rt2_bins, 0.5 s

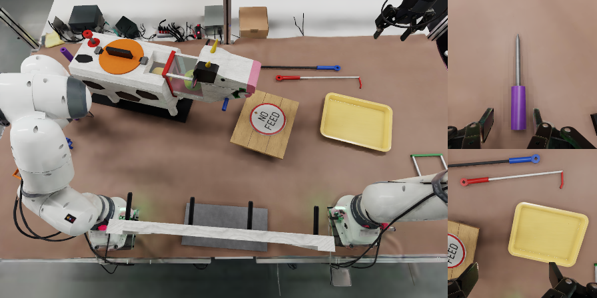R 533 -544 446, -8 5 -100, -7 -100 -4, 84. L 481 814 50, 16 33 -93, 90 -43 1, 50. Camera -85 10 1040, 35 2 -94, 0 -100 -2

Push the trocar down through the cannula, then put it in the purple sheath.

0 128 128 128 128 128 128 0 129 133 114 128 128 127 132
